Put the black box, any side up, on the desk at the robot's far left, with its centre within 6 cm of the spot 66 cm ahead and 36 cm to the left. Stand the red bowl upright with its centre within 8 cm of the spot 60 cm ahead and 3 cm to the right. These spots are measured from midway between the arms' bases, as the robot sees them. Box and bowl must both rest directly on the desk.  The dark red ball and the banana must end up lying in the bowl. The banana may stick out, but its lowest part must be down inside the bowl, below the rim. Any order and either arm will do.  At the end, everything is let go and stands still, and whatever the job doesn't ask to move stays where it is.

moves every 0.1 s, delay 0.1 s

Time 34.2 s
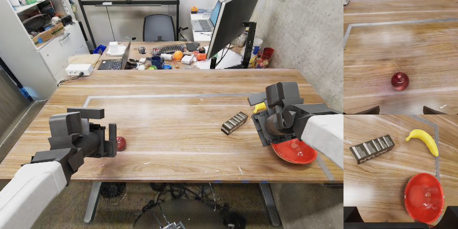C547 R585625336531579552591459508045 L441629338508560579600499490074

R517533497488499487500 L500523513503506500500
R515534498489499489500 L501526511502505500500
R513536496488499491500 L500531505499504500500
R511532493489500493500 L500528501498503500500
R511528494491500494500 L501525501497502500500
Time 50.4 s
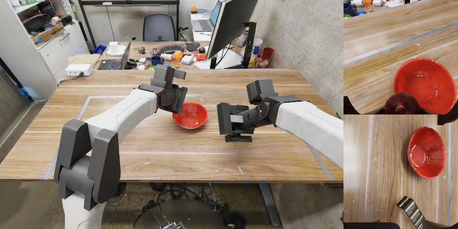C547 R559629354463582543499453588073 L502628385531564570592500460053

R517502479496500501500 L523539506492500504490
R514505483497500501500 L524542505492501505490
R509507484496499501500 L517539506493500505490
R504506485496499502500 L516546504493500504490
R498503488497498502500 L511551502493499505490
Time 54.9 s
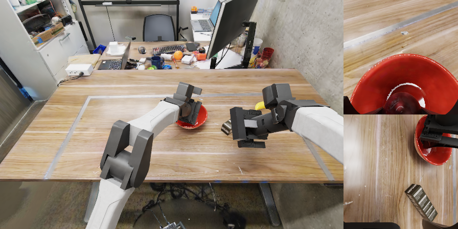C547 R565629349464584542500456590073 L515653390531569565590501457053

L501495500
L500495500
L500495500
R505499506501502503500 L500493500500500499514
R510497513503504505500 L500492500500500499514
R521497523504508509500 L500489499500500499514
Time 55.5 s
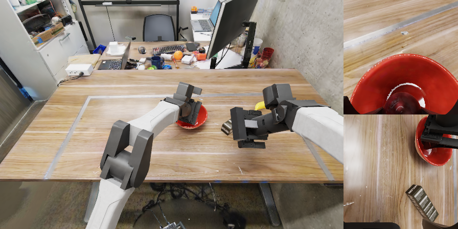C547 R566629349463583542502456590073 L515653390531569565590501457066

R529497532506511512500 L500487500
R523497534506509511500 L500487500
R525500537506509512500 L498480495
R526503536505509514500 L496473491499501500500
R530504537505510516500 L494459487
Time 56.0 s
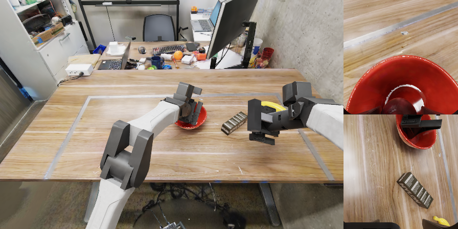C547 R577628355458576549518455587073 L515653390531569565590501457067

R536505536505512516500 L492446483500501500500
R526504531504509513500 L492444484
R524504532504509514500 L499441483503502498500
R527504534504509515500 L506444482503504497500
R533506535505510517500 L518454479504507495500
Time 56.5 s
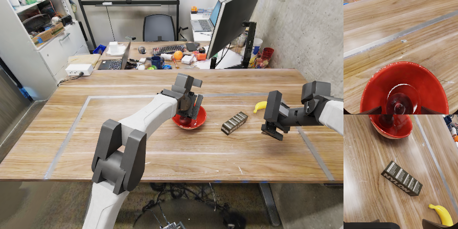C547 R589630363452568556537458583073 L515638387532567567590501457067

R539508534504512517500 L530461477505510494500
R529507527503509513500 L527469481504509494500
R526506529503509514500 L533469486508510492500
R528506531504509515500 L536465489511510491500
R535508534504511517500 L539463488513510490507
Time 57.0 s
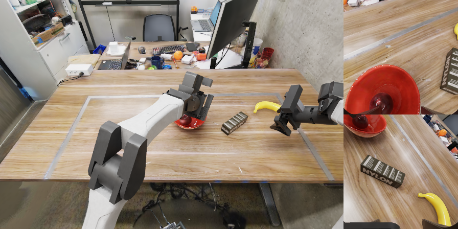C547 R601631370449558564555465576073 L525635380540564566586499449067

R542511533504513518500 L544460488515511490507
R544512531503513519500 L546461488516512489505
R541511532503513519500 L546463488517512489500
R538509533503512518500 L543473490515511490500
R535509531503511518500 L540482491514510491500
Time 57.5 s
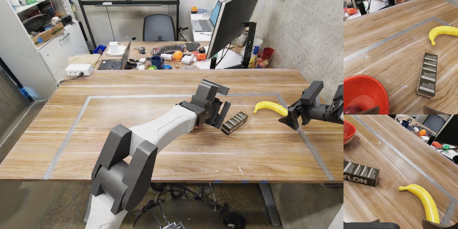C547 R617634379450546573573477564073 L542634374551553567580499440074

R526509525503508514500 L530481496511508492500
R526511523503508514500 L528492497510508493500
R526512523502508514500 L527501498509507494500
R526512524502508513500 L525510497507507496500
R525516523502508512500 L525516500505506498500
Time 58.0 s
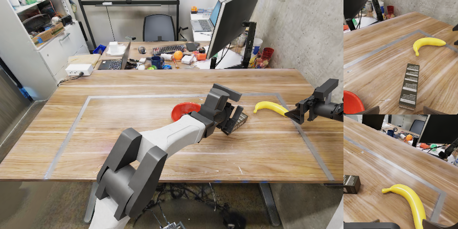C547 R627634386451536580582489555073 L553632372560541569576499435074

R521518522501508511500 L522520503503506499500
R518519522501507509500 L518518507503505500500
R516518521501506508500 L516508510504504499500
R513516517501505506500 L515495510505504497500
R510516515501504504500 L514489509506504497500
